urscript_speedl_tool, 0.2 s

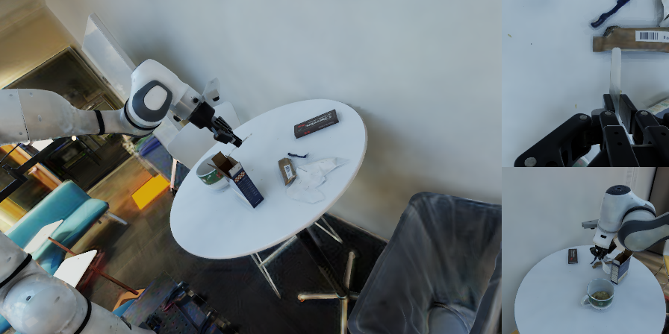R -259 372 777, 32 95 2, 11 -2 -99, 9. Camera 516, -28 50 82, 87 49 0

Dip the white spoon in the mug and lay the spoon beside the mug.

speedl(in_tool([-0.009, -0.017, 0.122, 0.06, -0.38, -0.14]), a=5)
rq_move(255)
